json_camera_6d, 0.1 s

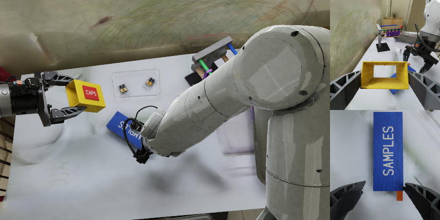R -48 109 823, -22 21 95, 56 -77 30, 78. L -233 -38 698, 83 -9 56, 32 89 -32, 71. Camera 864, 2 -35 -94
{"right": {"position": [-0.048, 0.109, 0.823], "rotation": [-0.799, -0.599, -0.050, 0.560, -0.772, 0.301], "gripper": 0.078}, "left": {"position": [-0.233, -0.038, 0.698], "rotation": [0.466, -0.443, -0.766, 0.315, 0.892, -0.324], "gripper": 0.071}}

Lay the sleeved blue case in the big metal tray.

{"right": {"position": [-0.046, 0.105, 0.837], "rotation": [-0.813, -0.578, -0.064, 0.535, -0.786, 0.309], "gripper": 0.079}, "left": {"position": [-0.233, -0.038, 0.698], "rotation": [0.466, -0.443, -0.766, 0.316, 0.892, -0.324], "gripper": 0.030}}
